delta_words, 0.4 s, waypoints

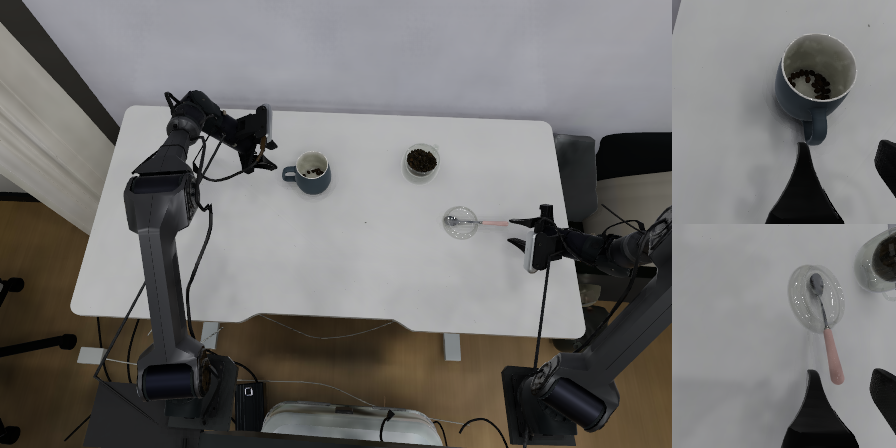R 413 930 368, -53 68 50, -2 -60 80, 39. L -152 877 534, 59 81 1, 4 -2 -100, 50. Camera 1011, 0 92 38, 100 0 0

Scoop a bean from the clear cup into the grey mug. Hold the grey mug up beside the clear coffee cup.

R right 7 up 21 near 11 tipleft 1 open 1 L tipaway 0 open 1
